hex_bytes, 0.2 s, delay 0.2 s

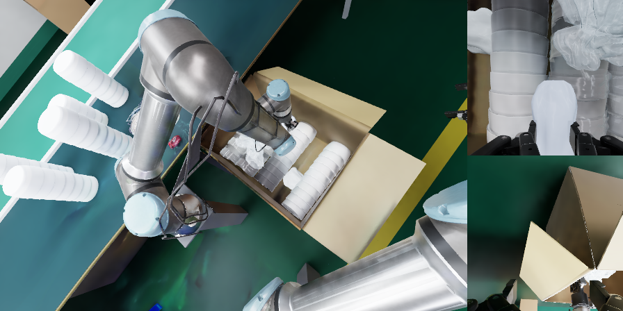R 442 701 318, -66 67 34, -47 -1 -88, 87. L -43 930 403, 0 100 0, -78 0 63, 42. Camera 698, -29 92 27, 95 31 0

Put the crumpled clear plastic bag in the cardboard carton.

8008008008008008000088037FF80F800800800FC3
